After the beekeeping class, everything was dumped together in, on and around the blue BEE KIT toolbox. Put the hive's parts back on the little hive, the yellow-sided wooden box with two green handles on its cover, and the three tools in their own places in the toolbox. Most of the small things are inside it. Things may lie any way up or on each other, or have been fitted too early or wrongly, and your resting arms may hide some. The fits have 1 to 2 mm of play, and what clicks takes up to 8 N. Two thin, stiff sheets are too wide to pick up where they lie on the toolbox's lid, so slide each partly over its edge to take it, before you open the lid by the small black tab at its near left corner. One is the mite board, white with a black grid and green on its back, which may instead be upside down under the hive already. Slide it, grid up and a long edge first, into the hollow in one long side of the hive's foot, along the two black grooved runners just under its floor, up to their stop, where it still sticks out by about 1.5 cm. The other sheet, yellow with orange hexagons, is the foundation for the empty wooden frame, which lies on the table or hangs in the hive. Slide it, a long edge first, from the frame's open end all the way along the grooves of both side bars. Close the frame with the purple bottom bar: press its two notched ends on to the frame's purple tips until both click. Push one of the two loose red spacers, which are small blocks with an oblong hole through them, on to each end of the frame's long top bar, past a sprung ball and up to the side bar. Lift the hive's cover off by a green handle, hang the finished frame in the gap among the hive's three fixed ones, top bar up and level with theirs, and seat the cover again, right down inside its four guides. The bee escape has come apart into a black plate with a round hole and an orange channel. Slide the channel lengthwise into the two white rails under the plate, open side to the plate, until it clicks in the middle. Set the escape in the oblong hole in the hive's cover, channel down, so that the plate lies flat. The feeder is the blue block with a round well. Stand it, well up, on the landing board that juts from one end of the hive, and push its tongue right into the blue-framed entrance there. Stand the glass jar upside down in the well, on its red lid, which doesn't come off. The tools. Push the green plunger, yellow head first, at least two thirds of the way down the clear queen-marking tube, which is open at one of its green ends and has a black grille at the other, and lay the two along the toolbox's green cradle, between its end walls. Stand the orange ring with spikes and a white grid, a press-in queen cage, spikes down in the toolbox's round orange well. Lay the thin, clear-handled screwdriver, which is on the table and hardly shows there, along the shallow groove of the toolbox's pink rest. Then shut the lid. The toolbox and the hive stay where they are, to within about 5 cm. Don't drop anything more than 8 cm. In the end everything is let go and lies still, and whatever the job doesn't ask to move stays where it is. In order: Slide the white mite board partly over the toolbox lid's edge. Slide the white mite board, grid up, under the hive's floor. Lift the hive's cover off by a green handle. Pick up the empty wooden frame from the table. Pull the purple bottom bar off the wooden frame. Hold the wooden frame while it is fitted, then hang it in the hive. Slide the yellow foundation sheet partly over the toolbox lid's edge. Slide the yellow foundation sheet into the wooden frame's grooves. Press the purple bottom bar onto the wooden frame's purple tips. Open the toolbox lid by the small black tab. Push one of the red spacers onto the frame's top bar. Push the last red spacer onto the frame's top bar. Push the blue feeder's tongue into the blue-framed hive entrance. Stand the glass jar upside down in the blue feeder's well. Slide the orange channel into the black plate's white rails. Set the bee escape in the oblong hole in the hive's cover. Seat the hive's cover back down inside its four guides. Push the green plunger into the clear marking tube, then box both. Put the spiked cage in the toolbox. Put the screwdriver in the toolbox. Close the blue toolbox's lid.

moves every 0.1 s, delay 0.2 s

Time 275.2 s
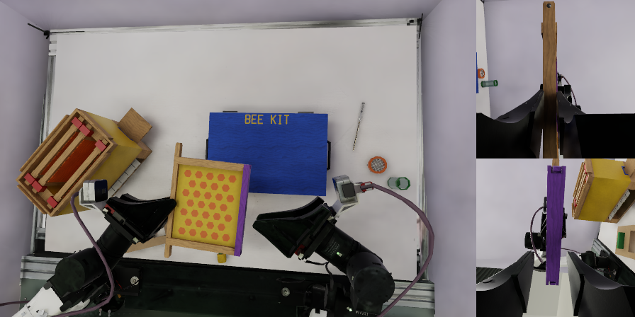C582 R495636237419496558503599511039 L454638245563493578499400493014

R503504504497503501500
R501502503497502501500
R501502503
hold
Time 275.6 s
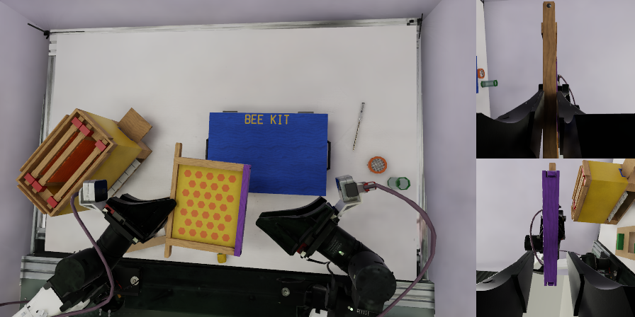C582 R496637238420497560502600509039 L454638245563493578499400493014

hold
hold
hold
R498503500501500497510 L494501500500498500490
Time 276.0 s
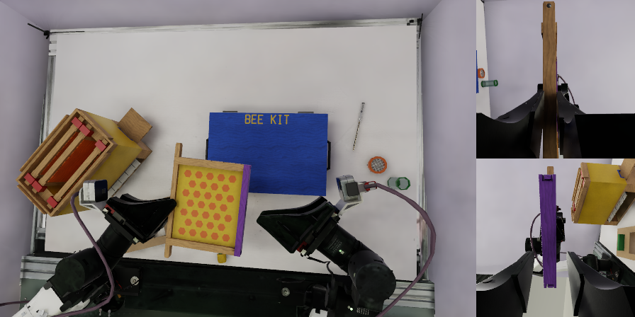C582 R496638238421497561502600507039 L454638245563493577499400493014

R496508500502501493510 L488501500499497500490
R491515499503503488507 L477501500499494500490
R487519498505504483500 L468500501499490500490
R482520496508504479500 L458503503498487501490
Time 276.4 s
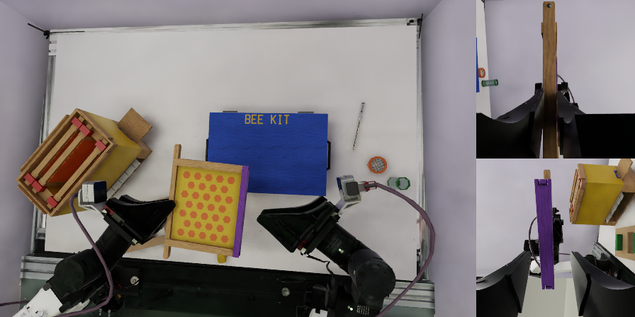C582 R496640239422500562504600505048 L453638244563493578498400492014

R482520497509505477500 L453507503497485502490
R487518500508506479500 L458511506496486503490
R489518502508506480500 L457513506496485503490
R491516503508506480500 L457516507495485504490
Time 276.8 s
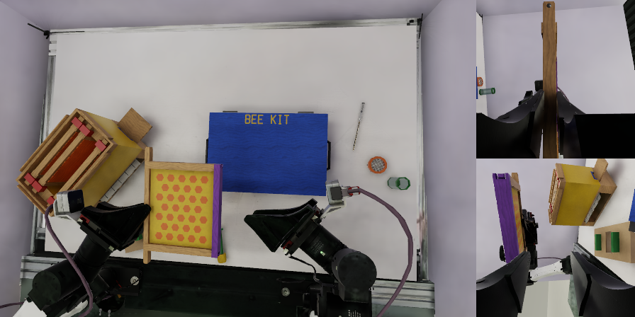C582 R490647237424512564520598506048 L441634243555489582496401489014

R490515502509506480500 L453518506494483504490
R493507501509504485500 L464516506494486504490
R494505502509505485500 L464515506494487504490
R494506503509505485500 L463517506494487504490
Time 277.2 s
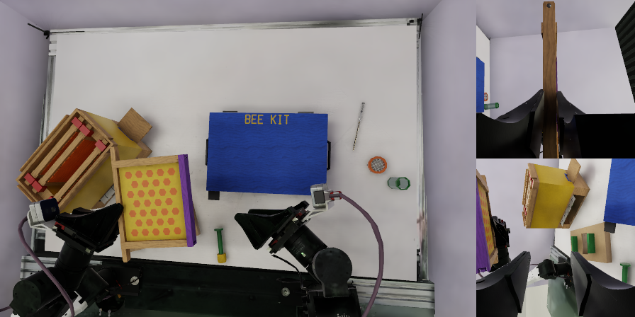C582 R486655237429524567537593506048 L428634243544488589496401488014

R489509502509505483500 L455519507493485504490
R492505502508504486500 L464520505493488504490
R494505504508505486500 L465517503493489504490
R494507505508506485500 L465515501494490503490
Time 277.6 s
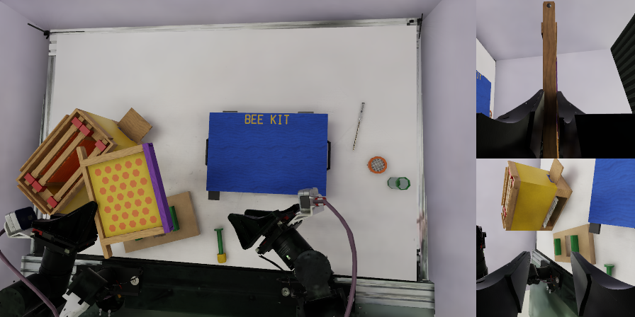C582 R483660236435532569550586508048 L415634244531488594498401488014

R490509504508505484500 L459517503493488503490
R491506504508504487500 L467516503493490502490
R491512507508506483500 L484516502493496502490
R489517507509508480500 L499516503493501502490
